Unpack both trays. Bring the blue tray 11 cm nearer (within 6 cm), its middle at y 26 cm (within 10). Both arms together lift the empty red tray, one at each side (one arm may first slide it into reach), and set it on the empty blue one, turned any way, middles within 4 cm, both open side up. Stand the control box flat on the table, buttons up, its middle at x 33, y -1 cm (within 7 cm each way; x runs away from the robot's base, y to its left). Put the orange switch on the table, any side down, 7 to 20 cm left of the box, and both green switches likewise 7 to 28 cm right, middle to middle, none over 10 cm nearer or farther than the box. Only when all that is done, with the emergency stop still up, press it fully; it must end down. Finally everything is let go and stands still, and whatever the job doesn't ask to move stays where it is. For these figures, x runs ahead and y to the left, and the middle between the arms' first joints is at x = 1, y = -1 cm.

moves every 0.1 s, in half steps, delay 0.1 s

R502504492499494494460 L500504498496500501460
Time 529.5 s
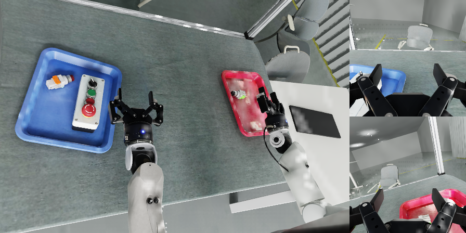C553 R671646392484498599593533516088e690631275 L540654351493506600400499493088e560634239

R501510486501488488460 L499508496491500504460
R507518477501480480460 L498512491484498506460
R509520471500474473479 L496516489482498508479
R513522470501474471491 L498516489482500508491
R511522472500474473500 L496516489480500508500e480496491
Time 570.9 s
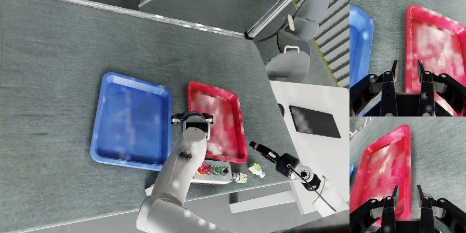C553 R670675342462565565585552497037e722624252 L599675354539568561411544508037e559626266

R489516502 L508518500
R488516499 L511518498
R490512500 L509514498
R492512500 L508512500
R494512501 L508512500e496494507
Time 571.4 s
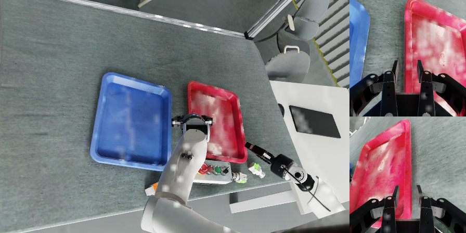C553 R667679342462565565585552497036e720626252 L601679354539569561411545507036e562626267

R494510501 L508510500e496494509
R492510500 L500510500
R494506501 L500508500
L502504499
hold
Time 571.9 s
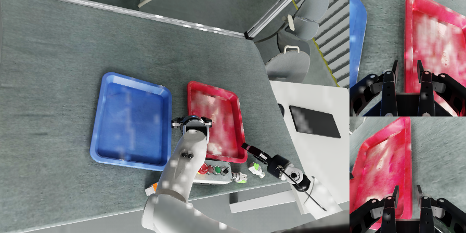C553 R666682342462565565585552497036e718627253 L602682354539569561411545507036e562625268

hold
hold
R500500500500500500464 L502500500500500500464
R500500500500500500464 L502500500500500500464
R500500500500500500477 L500500500500500500478
R498498500500500500484 L502500500500500500484
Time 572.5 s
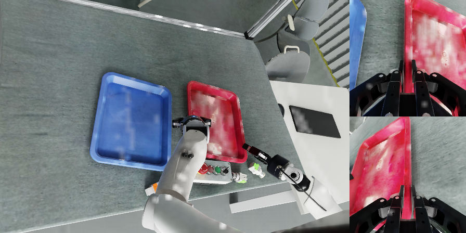C553 R666682342462565565585552497016e718626253 L602682354539569561411545507016e562625268

R500500500500500500484 L500500500500500500484
R500500500500500500484 L500500500500500500484
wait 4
R500484500 L500484498
R500468500 L500470498
R503448505502496500490 L503450497502498499490
R504436507502492500490 L504438493502494499490
R490440508502490500490 L487442487500492500490
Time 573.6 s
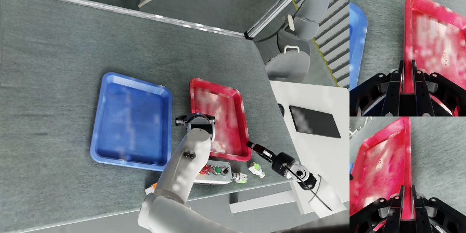C553 R666674342461566565585552498016e720625253 L602674353538569562411544505016e559625266

R475450509500488500490 L471450483500490500490
R455470508500488500490 L451474480500488498490
R443488505502488500490 L441492480502490499490
R438498502500488500490 L436502476500490500490
R436498503500490500490 L435500478500490500490
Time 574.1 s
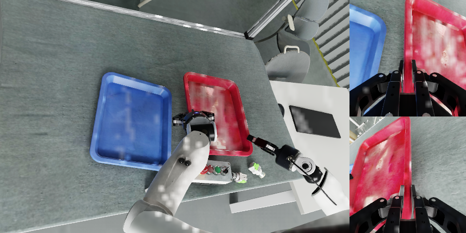C553 R657666344455566561585552507016e720625259 L592666349532569565411545497016e552626260

R436498503500490500490 L433500478500490500490
R436498503500490502490 L433500478500490500490
R436496503500490502490 L436500476500490500490
R436496501500490502490 L436500476500490500490
R436496501502490500490 L436502475500490500490
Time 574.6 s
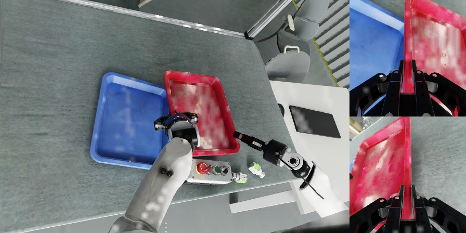C553 R641666344450566556584552514016e712628266 L577666343526569568411545489016e544626252

R434496501502488500490 L436502475500490500490
R434498499500488502490 L437502473500490500490
R435496497500490502490 L437500473500490500490
R435496495500490500490 L437500471500490502490
R435496495500490500490 L437500471500490502490
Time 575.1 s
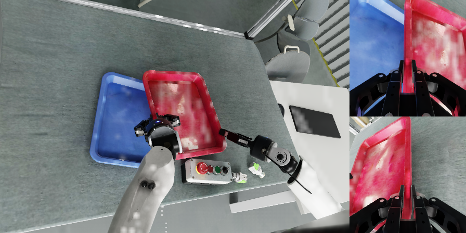C553 R626667344445566552583552522016e703630271 L561666337520569570413545481016e537625243

R435496495501490502490 L439500469500490500490
R434496493501490502490 L440500467500490500490
R434496493500488502490 L438502465500490500490
R434494493500488500490 L440502465500490500490
R434494493500490500490 L440500467500490502490
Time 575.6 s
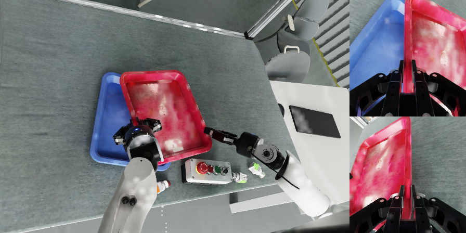C553 R610667342441566546580552529016e693631276 L546666329514568572415545473016e532622233

R434494491501490502490 L440500467500490502490
R460496495501494502490 L466500480500494500490
R464500496500494500490 L472506481500494500490
R459504499500492500490 L466508480500492500490
R460504497500492502490e480492524 L466508480500494500490
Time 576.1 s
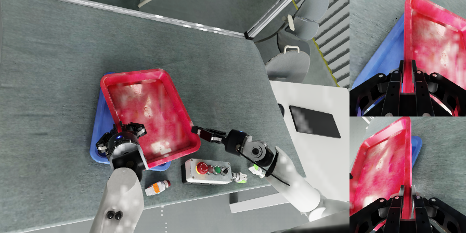C553 R598667341438566542578552535016e685630279 L535667323508569572417545467016e529620227

R478512499e493492519 L484514488
R493516503 L497520495500498500490
R499518504502496500490 L503522497
R500514502 L503518497
R500512502 L503516497500498500490
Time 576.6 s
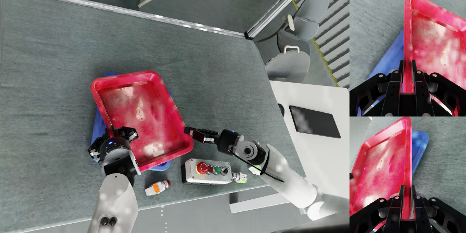C553 R594671341436565540577552537016e682629282 L532670321506569573418545465016e530620225

R500512502 L502514499
R498512501 L502514499
R498510501e503494515 L500514498
R498506500e504492517 L502510499
L504506499
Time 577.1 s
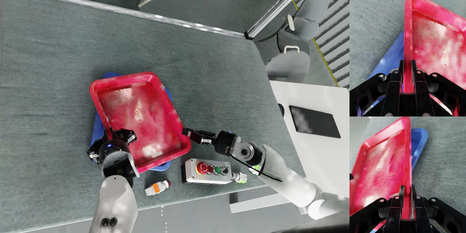C553 R594674341435565540576553538016e682629283 L532674321505568573418545464016e531621225

L504502499
L504502499
L504502499
L504502499
L502502499
L502502499
L504502499
R500500500500498500516 L502502499500500500530
R500500500500498500516 L502502499500500500530
R501502502500500498513 L500500498500498500524
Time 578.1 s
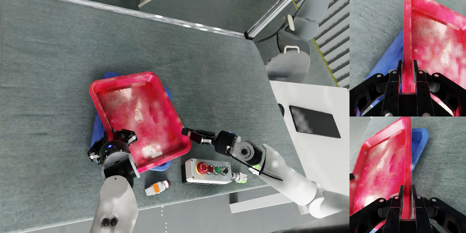C553 R594674341435565539576553539017e683628284 L533674321505568573418545464021e531622225

R504504501 L496498499500498500506
R502502500 L496498501
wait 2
R507488504 L494490499
R513474507 L491480496
R522454509500498498500 L485470492
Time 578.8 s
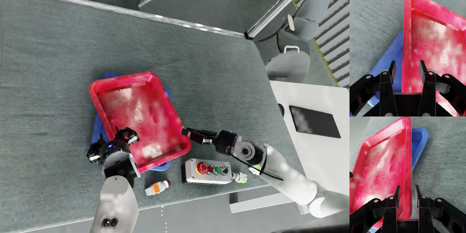C553 R595673341435566539576552539031e684628285 L532673321505568573419545463045e531621225

R528444505501496494500 L480464487
R524446485506490485500 L474462488
R519454463510482476500 L470464489
R514466450510480474500 L465468490
R513476446510480474500 L463472491
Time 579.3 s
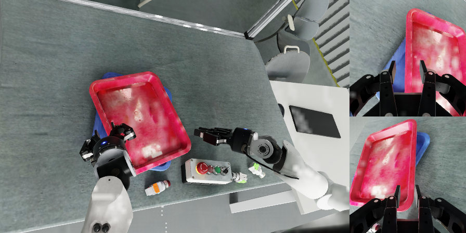C553 R600662337440572536578542546031e690625290 L527665319505568573419545463045e527618222

R512484439508480473500 L461474493
R512488441511480472500 L461474493
R505492468508488485500e494500501 L477486494
R505492472505490489500e492508490 L479488495
R507500454502490484500 L477486494
